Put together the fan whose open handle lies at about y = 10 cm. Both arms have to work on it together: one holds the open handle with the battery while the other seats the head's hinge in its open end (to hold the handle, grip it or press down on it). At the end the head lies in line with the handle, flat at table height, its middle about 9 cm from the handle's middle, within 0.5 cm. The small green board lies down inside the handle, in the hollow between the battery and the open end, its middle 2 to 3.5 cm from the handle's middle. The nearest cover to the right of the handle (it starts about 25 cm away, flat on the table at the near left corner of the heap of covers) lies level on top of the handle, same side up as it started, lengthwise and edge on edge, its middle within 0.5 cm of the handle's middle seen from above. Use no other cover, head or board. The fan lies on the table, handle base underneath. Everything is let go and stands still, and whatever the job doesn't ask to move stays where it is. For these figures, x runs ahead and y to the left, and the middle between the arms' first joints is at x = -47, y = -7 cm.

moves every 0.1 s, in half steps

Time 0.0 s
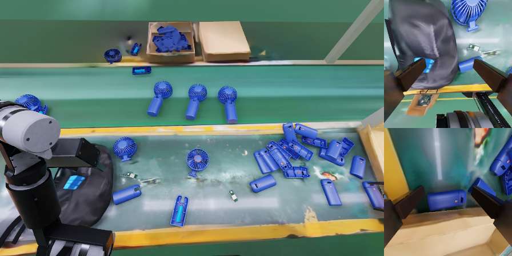C559 R657655274501597524501476597075e708637214 L425635291503600502600497501074e424630243

L515500507500502500500e507498503
L556504524499510498500e522492511
L612506541499520498500e545484519
L661506548499528498500e564476526
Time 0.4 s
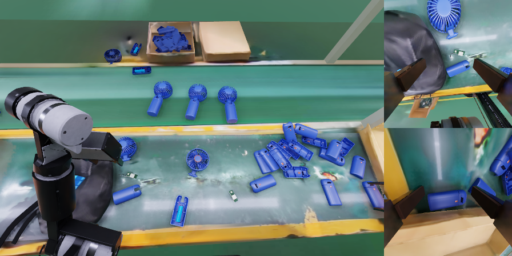C559 R657655274501597524501476597074e708637214 L443636297504600501599496490074e431627246

L698506541498534497500e578466528
L728508525499536498500e591458529
L735508501498534501500e596454525
L736508478498534504500e601446519
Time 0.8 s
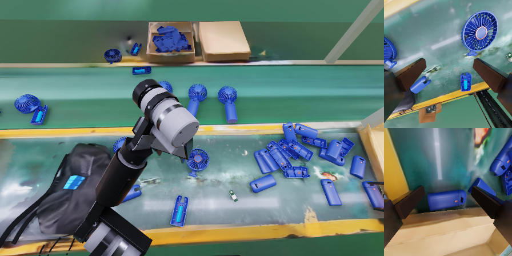C559 R657655274501597524501476597074e708637214 L493638300505600499593495464074e450618251

L710508462501528504500e595446514
L685510453502524506500e588448507
L647510452502518506500e574454501
L601508463503512505500e553466499
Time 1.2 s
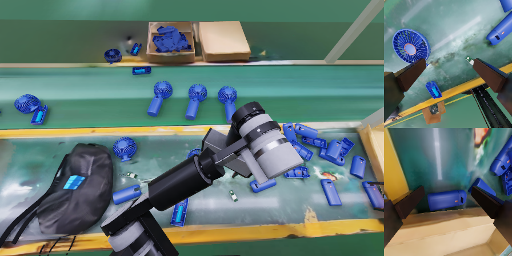C559 R657655274501597524501476597074e708637214 L529640291501600499587499450074e467608253

L559504476502508503500e532478500
L520500491e510492500
hold
hold
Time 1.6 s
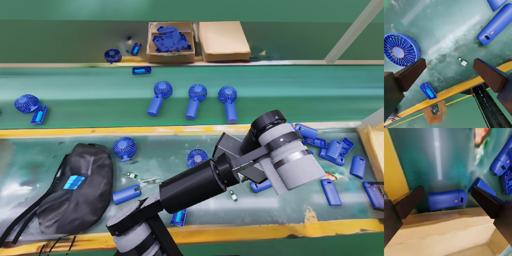C559 R657655274501597524501476597074e708637214 L534641289500600500585500448074e470606253

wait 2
Le500502500
L500502500500506500500e499502498
L500506497500512500500e499504498
L500508497500518500500e499506498
L502508496500524500500e500506497
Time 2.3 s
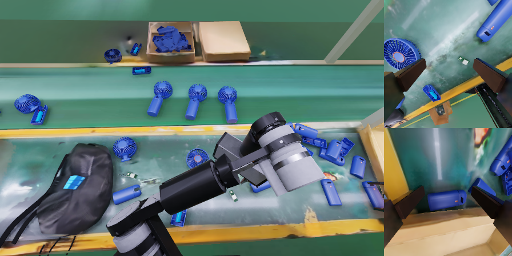C559 R657655274501597524501476597074e708637214 L534642288499600500579500439074e470607252

L503510493500528500500e499508496
L503512493500532500500e499508496
L503512493500536500500e501510494
L504514492500538500500e501510494
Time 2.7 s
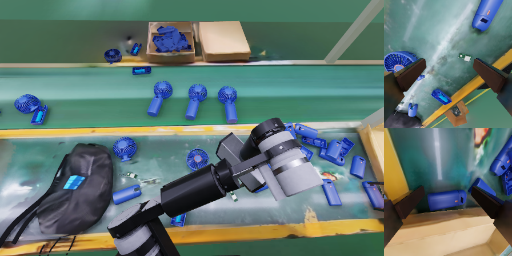C559 R657655274501597524501476597074e708637214 L535644287499600500560500420074e470609251

L505516489500542500500e501510494
L503516490500546500500e500512493
L503518490500548500500e500512493
L505518489500548500500e500512493
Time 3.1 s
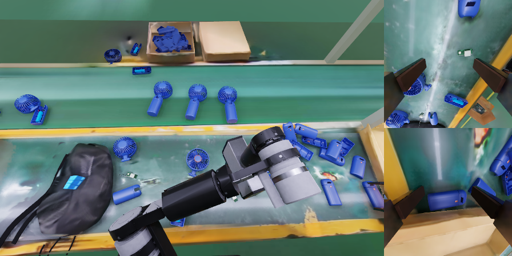C559 R657655274501597524501476597074e708637214 L536648285500600501528501404074e470611250

L504518488500550500500e501512492
L504518488500552500500e501512492
L506518488498552501500e503510493
L505518487498552501500e503510493
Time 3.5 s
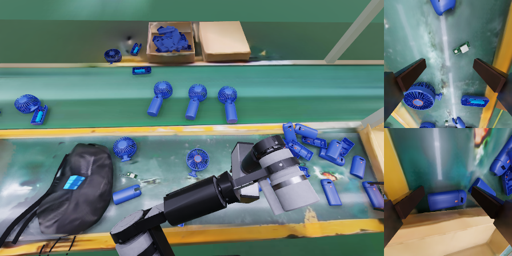C559 R657655274501597524501476597074e708637214 L537651282499600500487500401074e470614249

L505518487500552500500e501514492
L504516488500550500500e499514491
L504516488500550500500e500512493
L506516488500548500500e500512493
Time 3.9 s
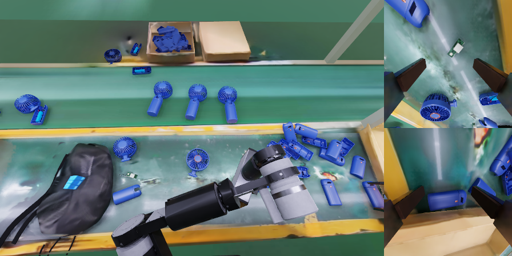C559 R657655274501597524501476597074e708637214 L538655280500600501450500414074e470616247

L506516488500546500500e501512492
L504514488500544500500e500512493
L504514488500542500500e500510493
L503512490500538500500e500510493
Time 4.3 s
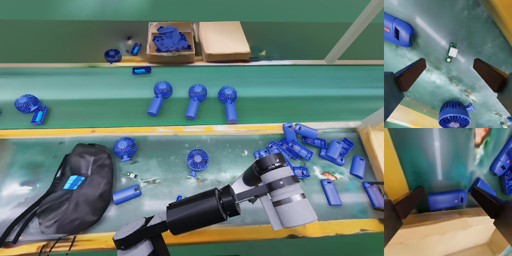C559 R657655274501597524501476597074e708637214 L539658277500600501424500435074e470618245

L503510490500532500500e501508494
L504510492500528500500e499506496
L503508493500524500500e499506496
L501506494500520500500e499506496
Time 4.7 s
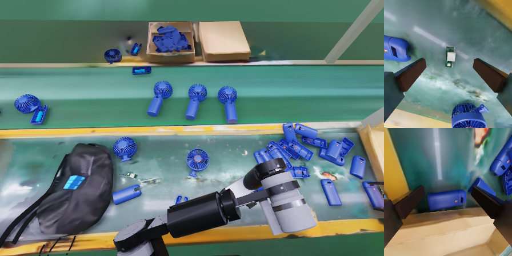C559 R657655274501597524501476597074e708637214 L539660276500600501412501452074e470620244

L502506496499514498500e500504497
L500504497499506498500e500502497
Le502500499
hold
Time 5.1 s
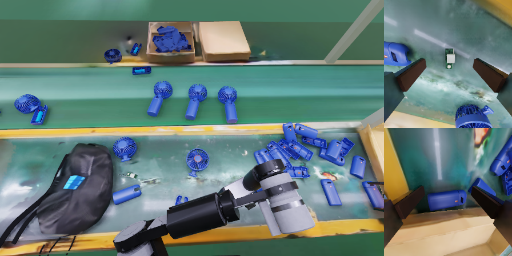C559 R657655274501597524501476597074e708637214 L539660275501600501410501456074e470620244

hold
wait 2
L500500500500502500460
L500500500500500500460
L500500500500500500472
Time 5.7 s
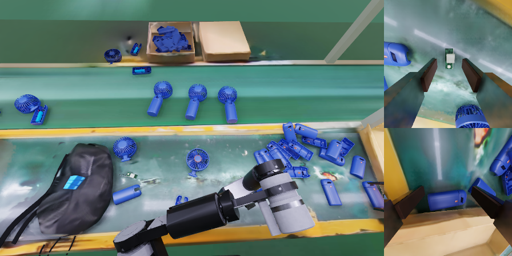C559 R657655274501597524501476597074e708637214 L539660275501600500410501457034e470620244

L500500500500500500485
L500500500500500500494
hold
hold
